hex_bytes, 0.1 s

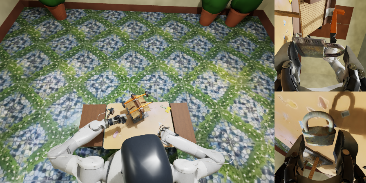R 248 1263 257, 3 94 35, -45 33 -83, 54. L -73 1120 344, 93 3 36, -2 -99 14, 80. Camera 1324, 2 89 46, 100 -2 0

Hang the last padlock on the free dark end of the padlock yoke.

83A79E80887C818686B838008008008008008008A0
